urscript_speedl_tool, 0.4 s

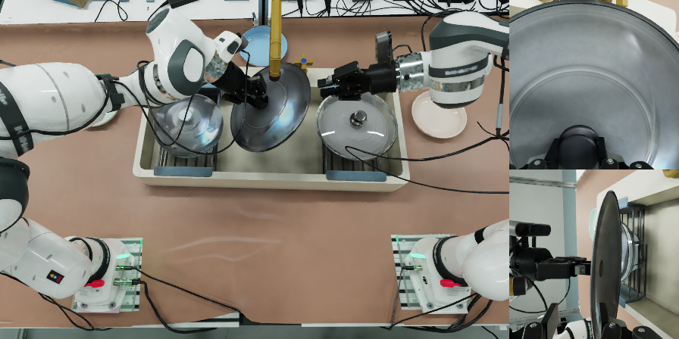R 169 683 457, -94 34 4, 34 94 -3, 42. L 2 762 469, 60 80 -3, 80 -60 -1, 38. Camera 1035, -2 95 32, 100 2 0

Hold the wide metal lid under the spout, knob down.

speedl(in_tool([0.001, 0.000, 0.077, 0.00, 0.00, 0.00]), a=5) # right
rq_move(135) # right
speedl(in_tool([0.000, -0.004, 0.000, -0.03, 0.01, 0.00]), a=5) # left
rq_move(255) # left
